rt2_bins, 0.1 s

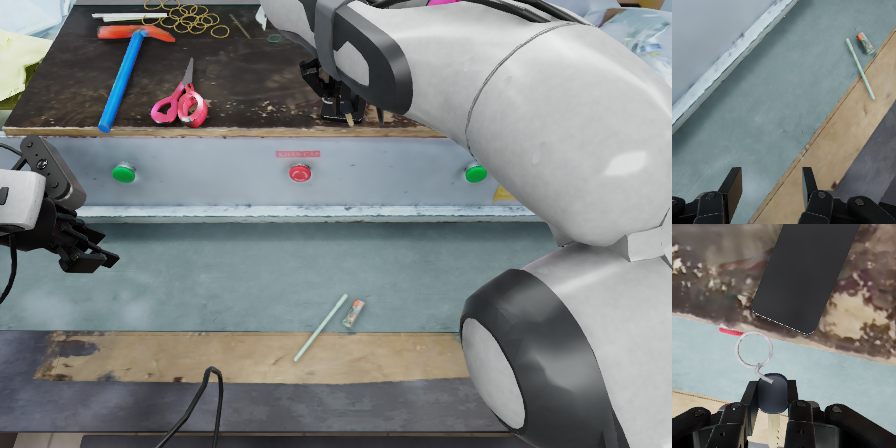R 620 -6 404, 10 1 -100, 24 -97 1, 24. L 429 357 291, 27 -36 -89, -79 -61 0, 49. Camera -2 7 933, 59 0 -80, 0 -100 0

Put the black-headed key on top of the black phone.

0 139 127 129 129 126 118 255 128 128 128 128 128 128 115
